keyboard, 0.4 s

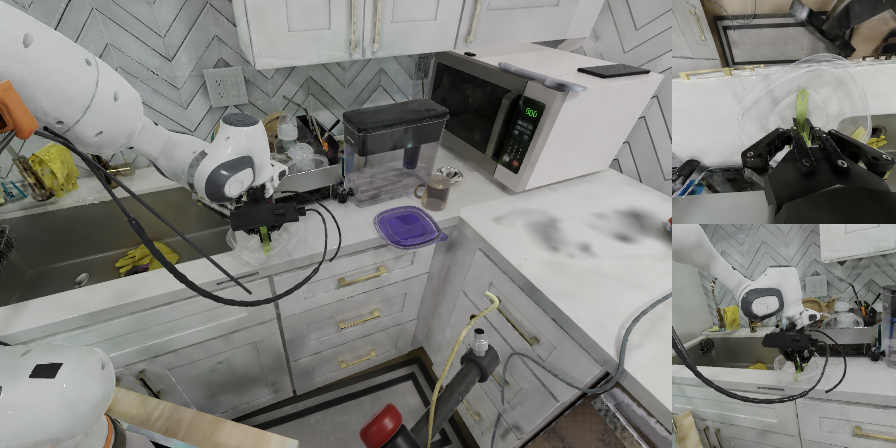R -190 567 624, -4 99 14, -97 0 -24, 18. Camera 588, 0 64 77, 100 1 0

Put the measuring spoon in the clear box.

> r5 z23
